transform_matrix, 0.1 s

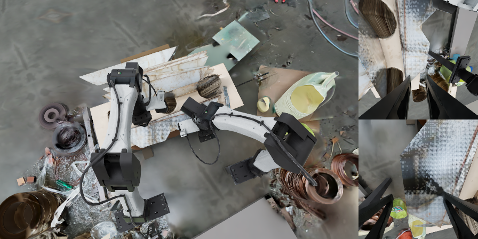R 245 -103 23, 13 -1 -99, 99 -4 13, 98. L 316 113 140, -24 1 -97, -97 -2 24, 32. Camera 81 58 892, 25 -9 -96, -36 -93 0
right matrix: 0.040 0.991 0.128 0.245 0.999 -0.040 -0.007 -0.103 -0.002 0.128 -0.992 0.023; gripper: 0.098
left matrix: 0.019 -0.971 -0.239 0.316 -1.000 -0.022 0.010 0.113 -0.015 0.239 -0.971 0.140; gripper: 0.032

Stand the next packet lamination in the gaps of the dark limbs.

right matrix: 0.049 0.989 0.143 0.248 0.999 -0.047 -0.012 -0.105 -0.005 0.143 -0.990 0.026
left matrix: 0.020 -0.970 -0.240 0.316 -1.000 -0.024 0.011 0.113 -0.017 0.240 -0.971 0.140
